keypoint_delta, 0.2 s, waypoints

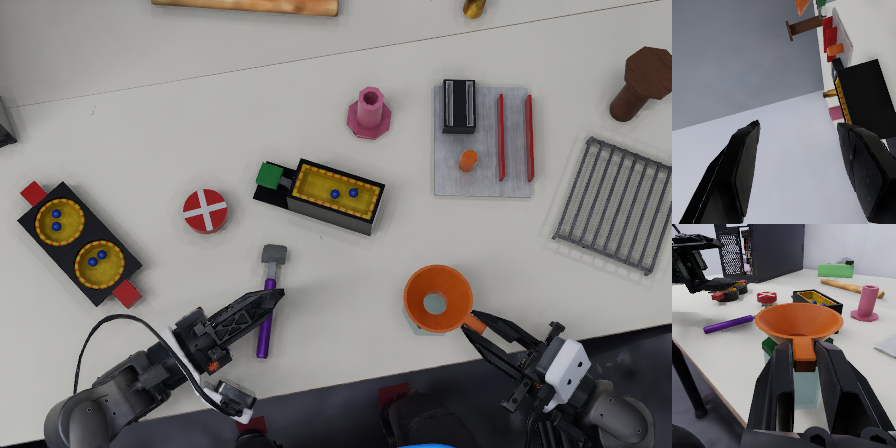R 146 878 137, -81 1 58, 58 0 81, 12. L -68 848 161, 83 -2 56, -14 96 24, 51. Camera 958, 0 96 27, 100 0 0

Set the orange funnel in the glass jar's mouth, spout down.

R500501500488499484512499517 L500500500499504501501496498
